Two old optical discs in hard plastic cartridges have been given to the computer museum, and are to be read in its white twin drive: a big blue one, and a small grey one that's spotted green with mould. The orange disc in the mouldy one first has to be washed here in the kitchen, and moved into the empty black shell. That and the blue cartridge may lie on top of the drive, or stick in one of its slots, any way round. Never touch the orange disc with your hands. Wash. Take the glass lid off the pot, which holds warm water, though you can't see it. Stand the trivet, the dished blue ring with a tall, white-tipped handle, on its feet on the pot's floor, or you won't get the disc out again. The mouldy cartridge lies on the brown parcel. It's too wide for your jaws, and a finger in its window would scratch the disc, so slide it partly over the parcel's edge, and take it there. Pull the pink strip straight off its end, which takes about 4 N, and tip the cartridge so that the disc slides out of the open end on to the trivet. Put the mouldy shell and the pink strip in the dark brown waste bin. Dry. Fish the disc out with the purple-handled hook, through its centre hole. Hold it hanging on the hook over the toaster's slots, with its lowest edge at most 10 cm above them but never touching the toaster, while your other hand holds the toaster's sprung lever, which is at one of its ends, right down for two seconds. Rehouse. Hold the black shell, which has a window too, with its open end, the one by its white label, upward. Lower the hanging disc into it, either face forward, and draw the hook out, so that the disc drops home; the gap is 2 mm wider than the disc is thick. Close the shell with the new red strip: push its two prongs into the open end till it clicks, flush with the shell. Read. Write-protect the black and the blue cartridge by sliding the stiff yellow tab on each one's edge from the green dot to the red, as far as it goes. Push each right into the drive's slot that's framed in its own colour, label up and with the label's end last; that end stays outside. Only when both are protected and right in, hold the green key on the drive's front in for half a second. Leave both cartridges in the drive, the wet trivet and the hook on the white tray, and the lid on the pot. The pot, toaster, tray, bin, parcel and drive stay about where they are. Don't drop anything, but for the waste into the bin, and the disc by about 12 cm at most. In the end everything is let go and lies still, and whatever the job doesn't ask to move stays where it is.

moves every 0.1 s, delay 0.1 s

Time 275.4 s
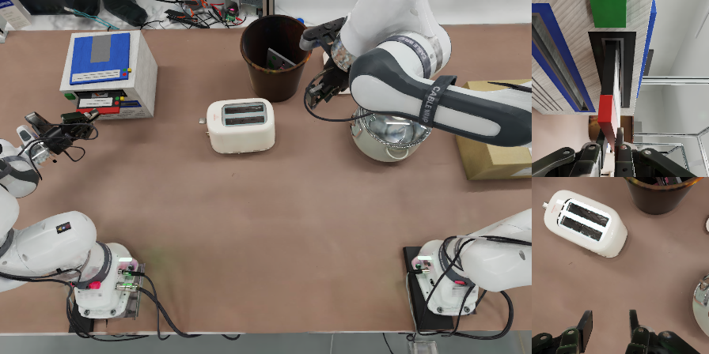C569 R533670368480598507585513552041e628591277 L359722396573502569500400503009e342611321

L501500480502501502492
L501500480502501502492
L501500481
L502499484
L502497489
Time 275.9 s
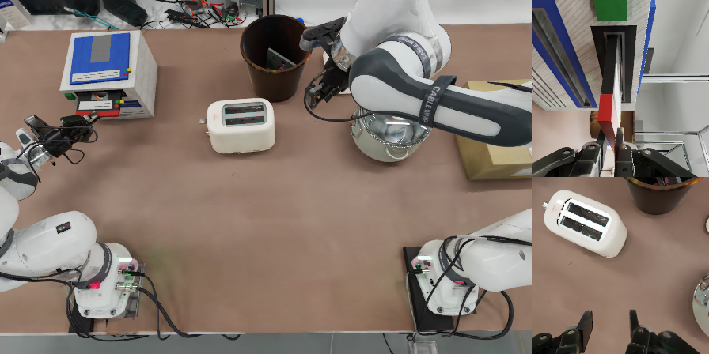C569 R533670368480598507584513552041e628591277 L359723393573502568501400502009e342611321

L502497495
L502497500
L502498502
L501499502
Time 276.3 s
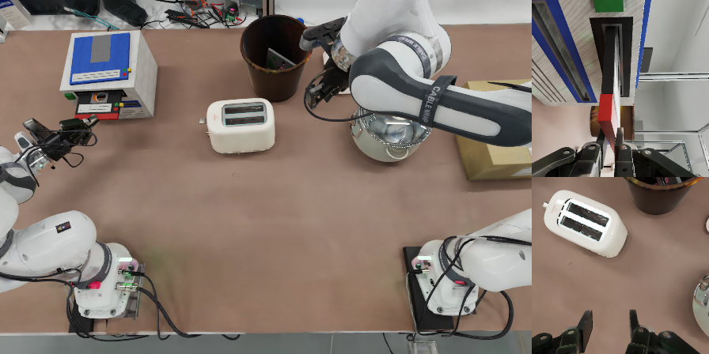C569 R533670368480598507584513552041e628591277 L359722391573502568501400501009e342610320

L501500502
L501501502
L501501502
L501501502
L501501502
L501501502
L501501502
L501501502
L501501502
L500501502
hold
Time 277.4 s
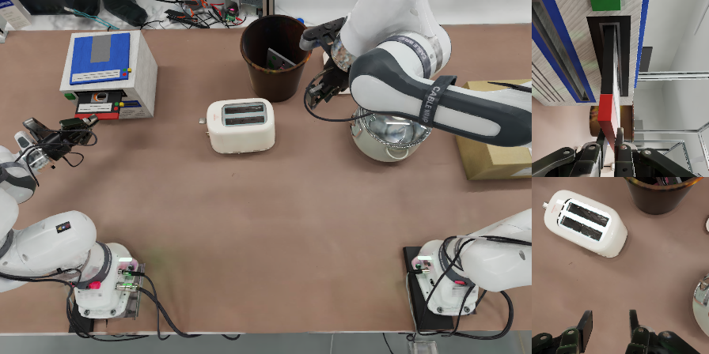C569 R532670368480598507584513552041e628591277 L359722391573502568501400501009e342610319

hold
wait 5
L500502500499500500527
L500502500499500500527
L500502500499500500527
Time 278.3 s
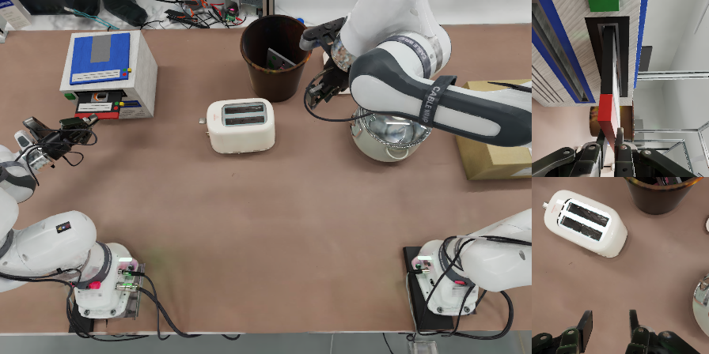C569 R532670368480598507584513552041e628591277 L359722391573502568502400501014e342610320

L500502500499500500516
L499502500499500500505
hold
hold
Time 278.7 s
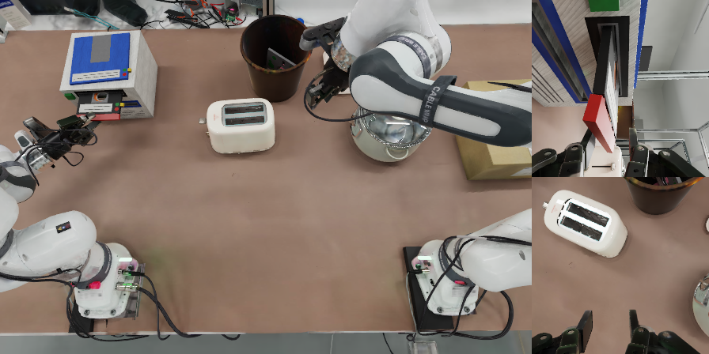C569 R532670368480598507584513552041e628591277 L359722391573502568502400501035e342610320

hold
hold
hold
hold
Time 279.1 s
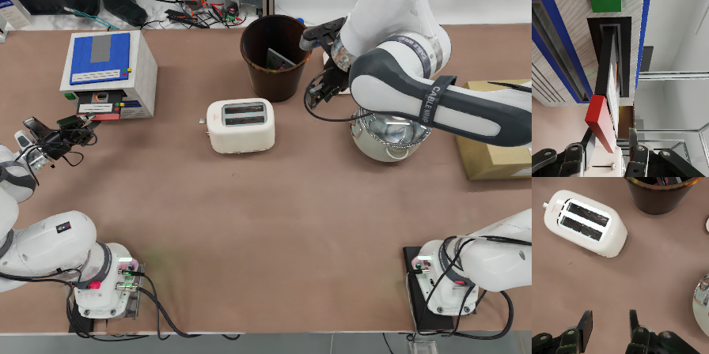C569 R532670368480598507584513552041e628591277 L359722391573502568502400502035e342610320

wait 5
L493500493
L485500486
L479496477500503500500
L474492472500505501500
L484483475499510502500
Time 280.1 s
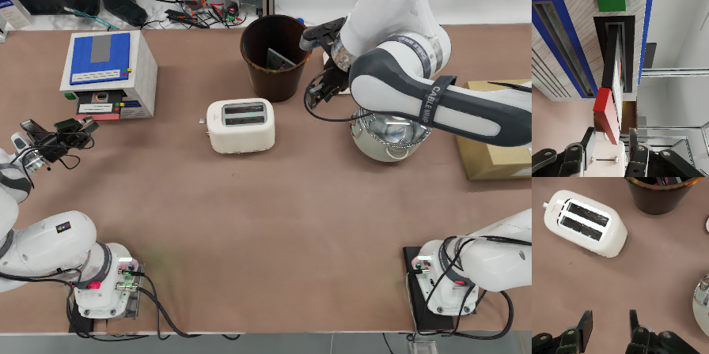C569 R532670368480598507584513552041e628591277 L357723387575505566504400503035e342610319

L495476481498514503500
L511465485496522505500
L521456486495529507500
L526454487494533510540
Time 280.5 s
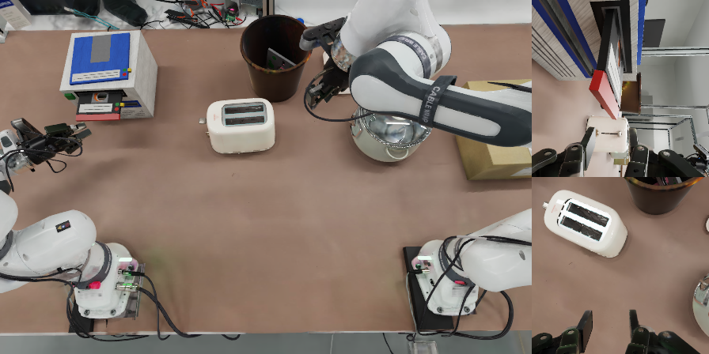C569 R532670368480598507584513552041e628591277 L355720380585511551509401507035e342608316

L528455487493535512540
L528460487492536513540
L527466487491536513535
L525472487491536514523
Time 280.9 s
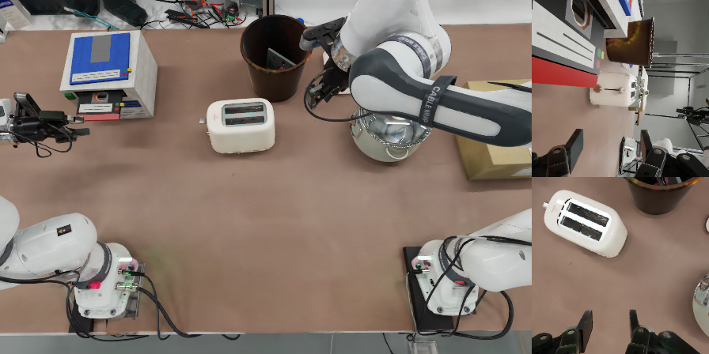C569 R532670368480598507584513552041e628591277 L362709376595526515525404510065e349602310

L523477487491536514511
L521481488491536515500
L520483489491536515500
L518486491491535516500
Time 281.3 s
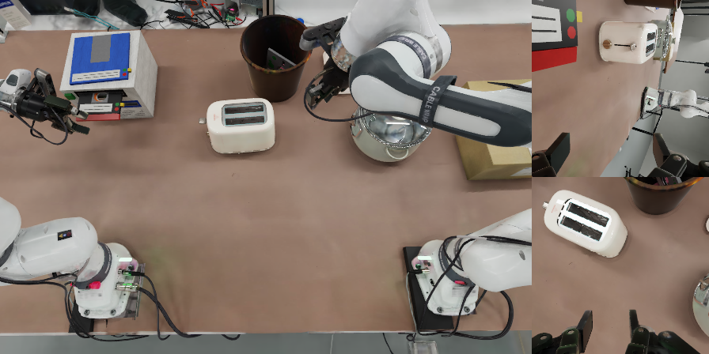C569 R532670368480598507584513552041e628591277 L369704372588542477545411506083e355600311

L517488493492535517500
L515492495493535517500
L514496496493535518500
L512499498493535518500
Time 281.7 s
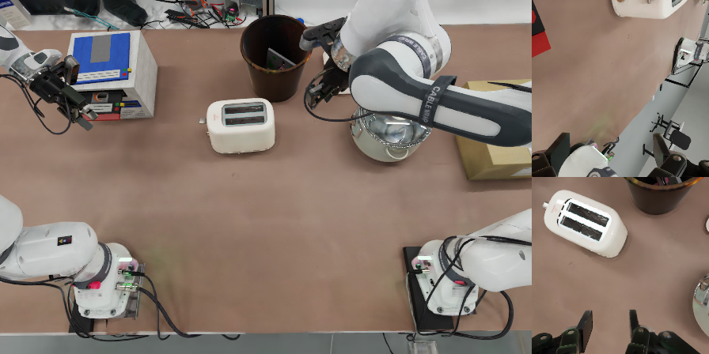C569 R532670368480598507584513552041e628591277 L374701370563556446562422492083e361601314

L512502500494535519500
L511504502495534519500
L511504504496534520500
L510505505497534520500
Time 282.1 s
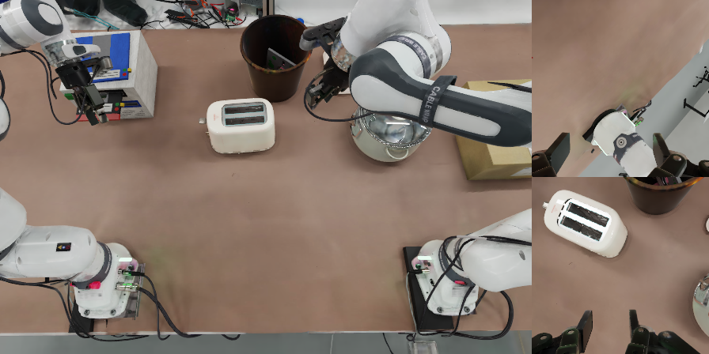C569 R532670368480598507584513552041e628591277 L377702371525565428572438469083e369603318

L509506506498534520500
L509507508500533520500
L509508509501533520500
L508511512503533519500
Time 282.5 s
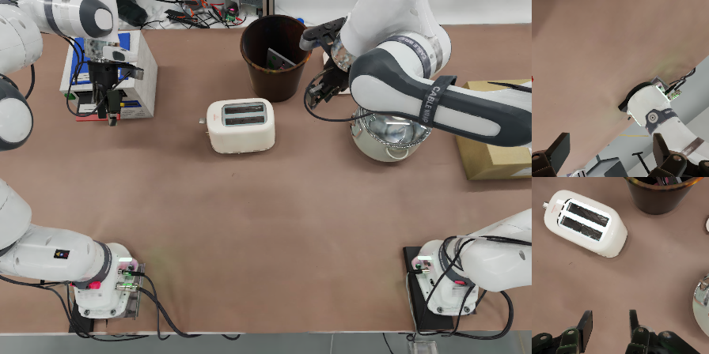C569 R532670368480598507584513552041e628591277 L380705373483567428568456442083e377604321

L508513514505533519500
L508515516506534518500
L507516515506534518500
L506517515507534517500
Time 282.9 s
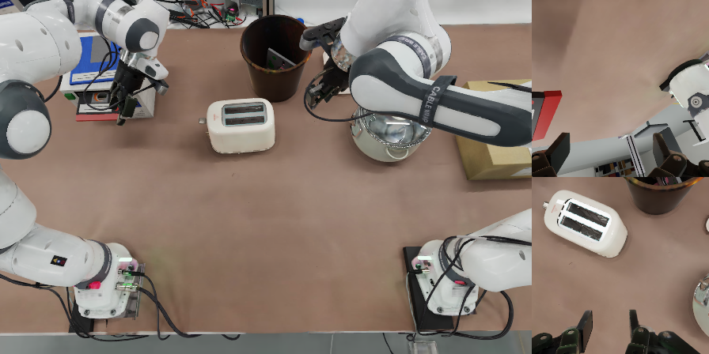C569 R532670368480598507584513552041e628591277 L383707380446565447550475417083e385606321

L505517515507535516500
L504517517507535514500
L502517517507536514500
L500516516506533513500
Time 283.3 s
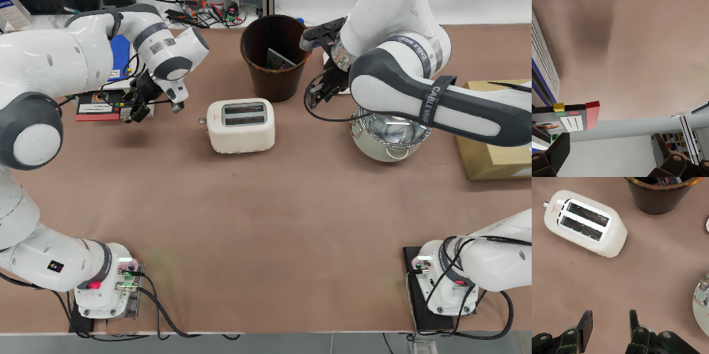C569 R532670368480598507584513552041e628591277 L386711389421557479519491402083e391606319

L498515514506531512500
L491515510504525509500
L485515507503520508500
L479512500501512505500
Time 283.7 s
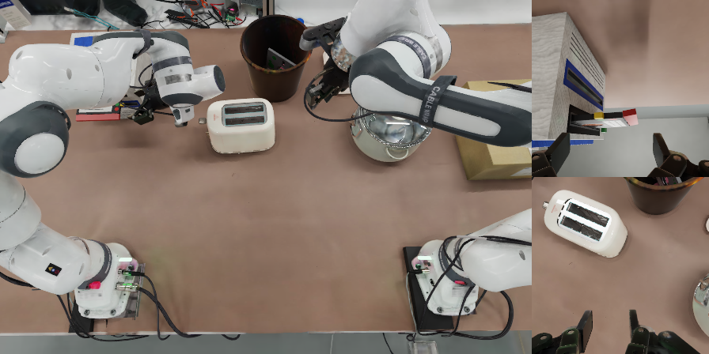C569 R532670368480598507584513552041e628591277 L388716397413548511488501401083e394606318

L476510496499506503500
L480506493498503501500
L483502493
L487500492
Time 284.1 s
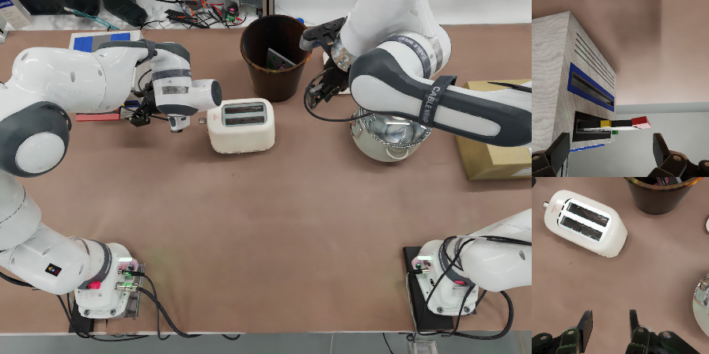C569 R532670368480598507584513552041e628591277 L385719399413545518481502402083e394606318

L489499491
L489499490
L489499490
L490499491
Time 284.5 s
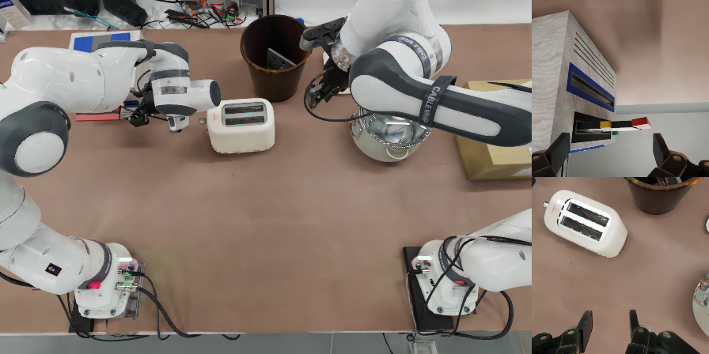C569 R532670368480598507584513552041e628591277 L384720399413545518481502402083e394606317

L493498494
L496498497
hold
hold
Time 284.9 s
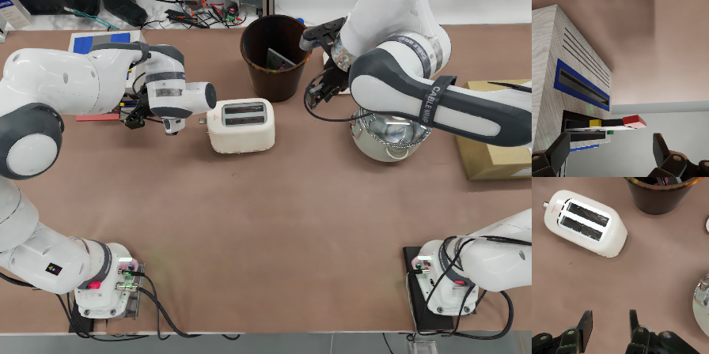C569 R532670368480598507584513552041e628591277 L381719397413545518480501402083e392604316

L502501501
L502501501
L502501501
L502501502
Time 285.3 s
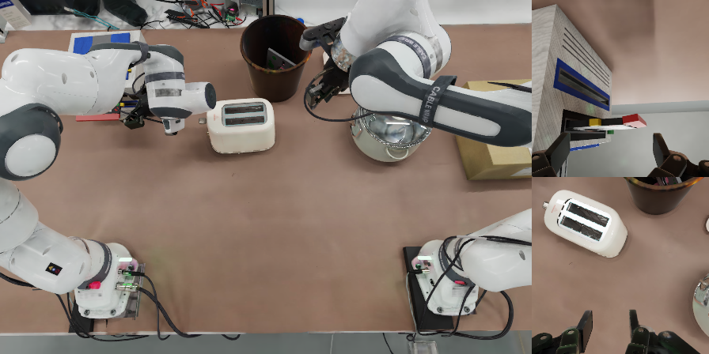C569 R532670368480598507584513552041e628591277 L382719397413545518480501402083e392604315

L501501502
L500501502
L500501502
L501501502
L501501502
L502501502
L502501502
L501501502
L501501501
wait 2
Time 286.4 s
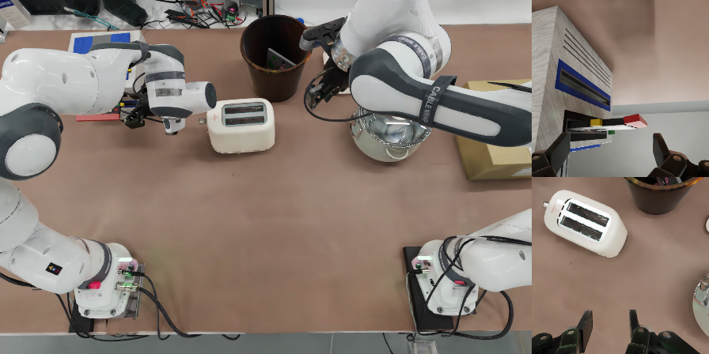C569 R532670368480598507584513552041e628591277 L382719397413546518480500402083e392604316

hold
hold
hold
hold
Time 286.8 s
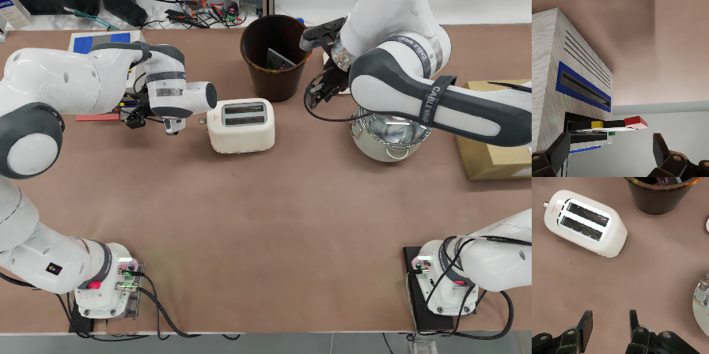C569 R532670368480598507584513552041e628591277 L382719397413546518480500402083e392605316

hold
L492502500
L486506500500501501500
L481509501
L478512501
L479513499
L482513499
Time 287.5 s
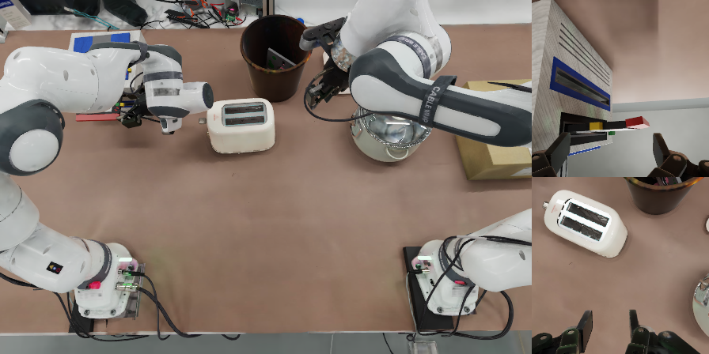C569 R532670368480598507584513552041e628591277 L378721398412544518480499402083e392605318

L488510498
L493507497501502498500
L497505497501502498500
L498504497501502498500
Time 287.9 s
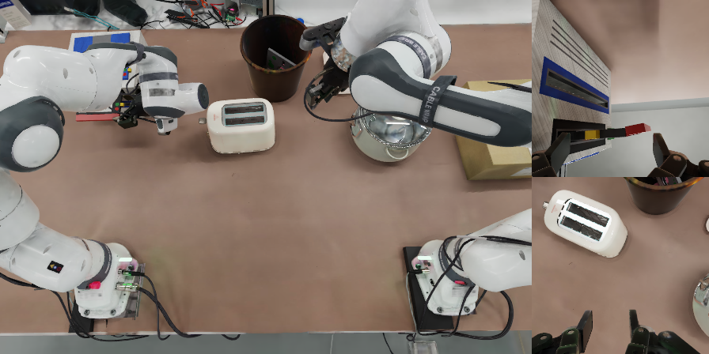C569 R532670368480598507584513552041e628591277 L375722399412544517480498402083e391606319

L498504496501502498500
L498504496501502498500
L498502496
L498500496
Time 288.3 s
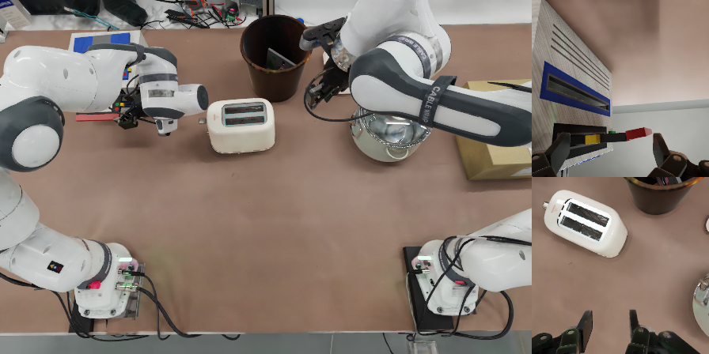C569 R532670368480598507584513552041e628591277 L375724399412545518479498402083e391606319

L499497497
L500495498
L501495499
L501497500
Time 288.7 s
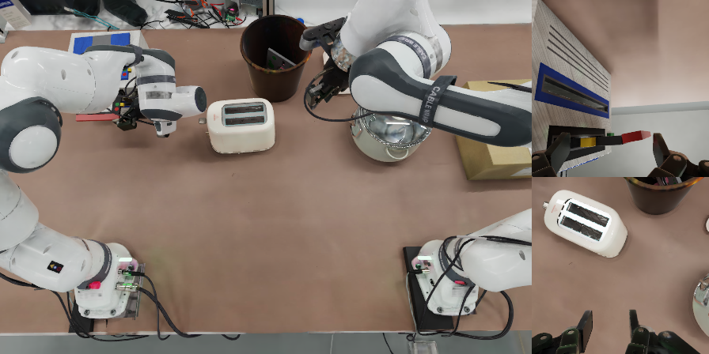C569 R532670368480598507584513552041e628591277 L374724398413545519478499402083e390605318

hold
hold
L500502500
hold
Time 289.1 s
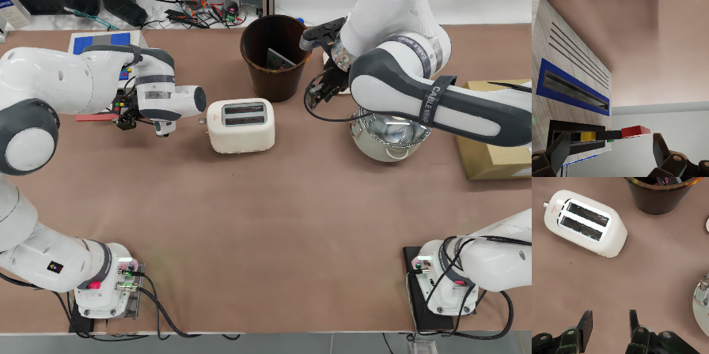C569 R532670368480598507584513552041e628591277 L374723398413545520478500402083e390604317

hold
hold
hold
L501502501
L501502501
L501502501
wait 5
L501499502
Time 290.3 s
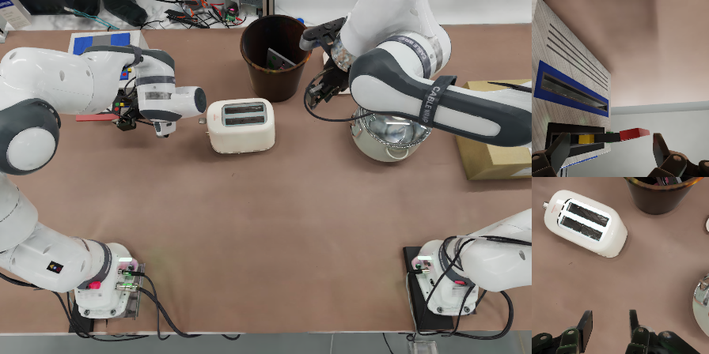C569 R532670368480598507584513552041e628591277 L374724398413545519478500402083e390604317

L501499502
L501499502
L501500502
L502502501
L502502501500500500460
L501502500500500500460
L501502500500500500460
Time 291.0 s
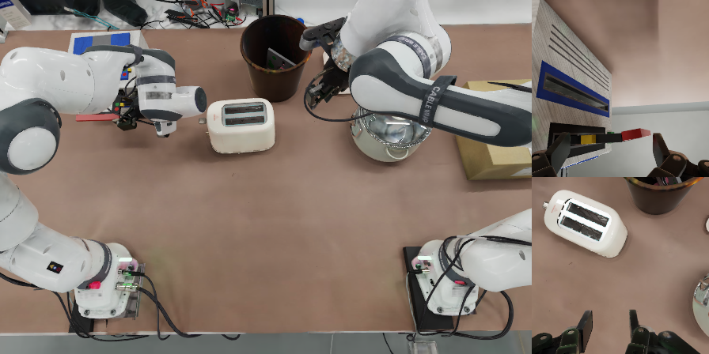C569 R532670368480598507584513552041e628591277 L374724398413545520478500402075e391605317

L500501500500500500467
L499502502500500499481
L496501501500499499489
L496501501500499499489
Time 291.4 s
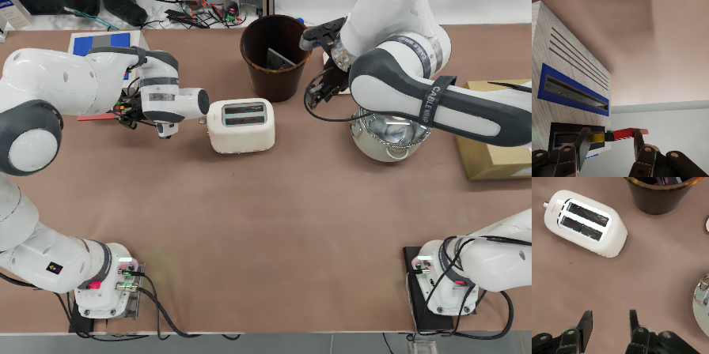C569 R532670368480598507584513552041e628591277 L376723397413544520478499403046e391605317

L496501501500499499489
L496501501
L496501501
L496501501
L496501501
L496501501
L496501501
L496501501
L496501501
L496501501
L496501501
L496501501
L496501501
L496501506
L496501512
L496501518
L495501524
L496501528
L496501531
L496501529
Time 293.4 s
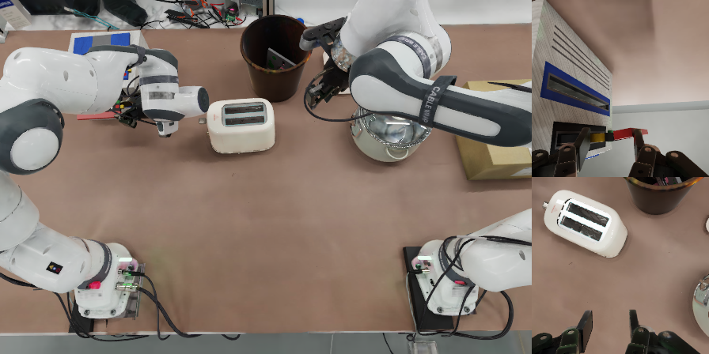C569 R532670368480598507585513552041e628591277 L375723398413544519479500402046e391605318

L496501526
L497501522
L497502520
L497502519499502499514
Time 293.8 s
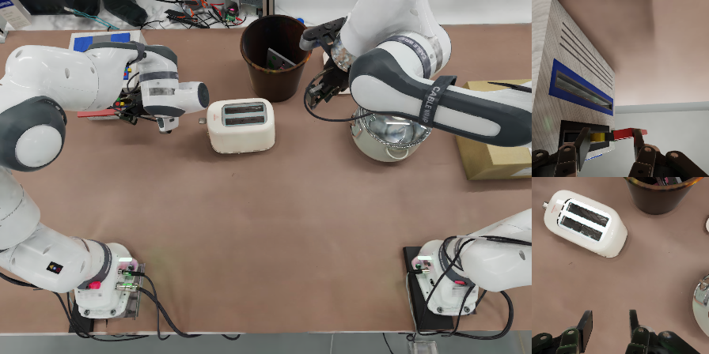C569 R532670368480598507585513552041e628591277 L375723401412545518480501402046e392606319

L497502518499502499512
L497502518499502499512
L497502515
L498502513
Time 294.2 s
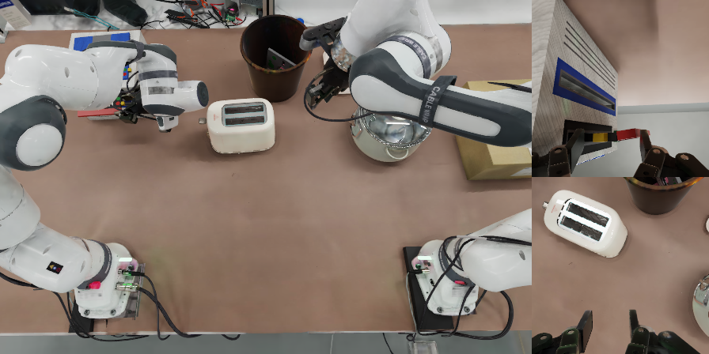C569 R532670368480598507585513552041e628591277 L375723402413545519479502402058e391606319

L497502513
L497502513
L497502513
L497502513
L497502513
L497502513
L497502513
L497502513
L497502513
L497502513
L497502513
L497502513
L497502513
L497502513
L498501512498503500500
L499501511499506500500
L501500510499508500500
L502500509499510500500
L503500507499511499500
L505500505500512499500
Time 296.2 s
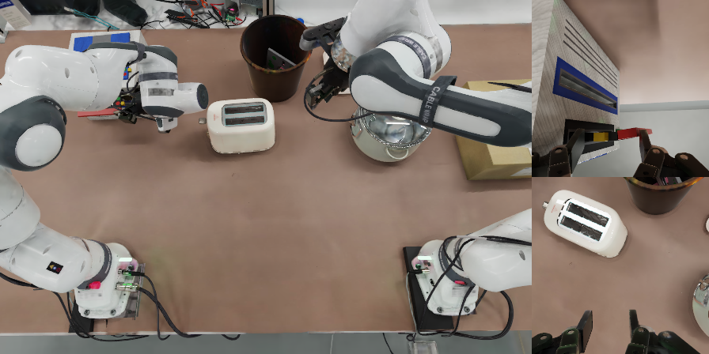C569 R533670368480598507585513552041e628591277 L375723402413544522476501403057e391606319

L507500504500513498500
L509500503500513497500
L509500503500512497500
L509500504500512497500
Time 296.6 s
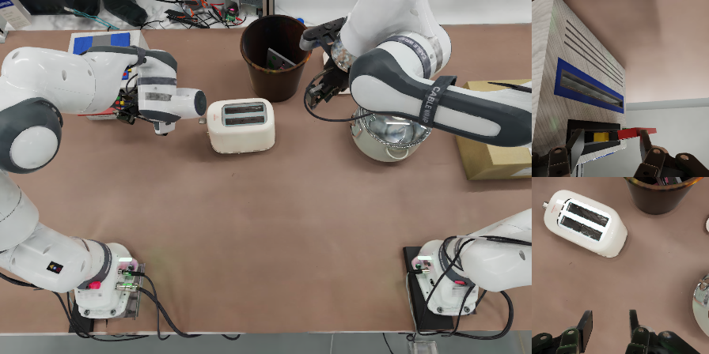C569 R533670368480598507585513552041e628591277 L374723403414543528469501405058e391605317

L509500504500512497500
L508500505500511498500
L508500505500510498500
L507499505500508498500
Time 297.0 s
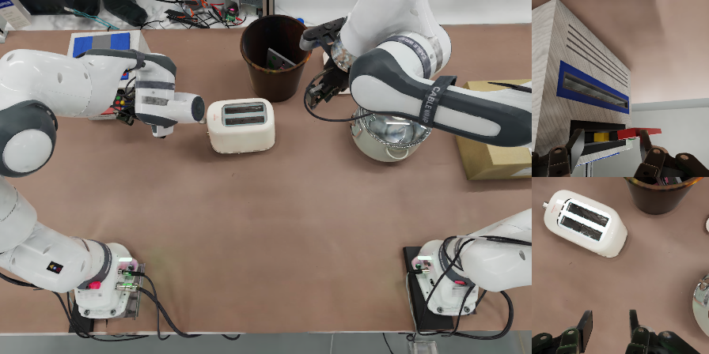C569 R533670368480598507585513552041e628591277 L375723403416543533464500407058e390604316

L507499505500507498500
L507499505500506497500
L506499505500506498500
L506499505500506498500
L506499504500505498500
L506499504500505498500
L506498503500505498500
L506496502500505498500
L506496503500505498500
L505496504500505498500
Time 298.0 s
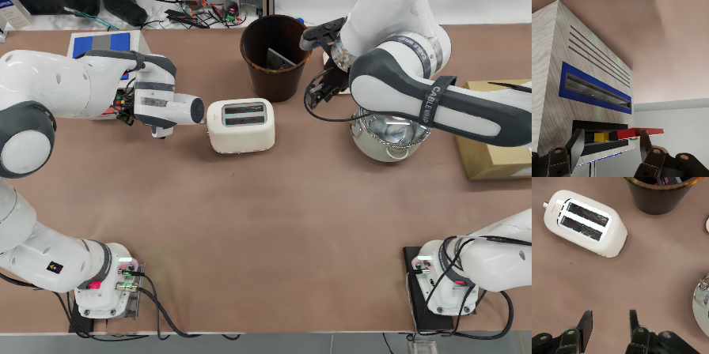C569 R533670368480598507585513552041e628591277 L376723404417543535462501408058e390603315

L505496503500505498500
L504496501500504498500
L503496500500504498500
L503496500500503498500
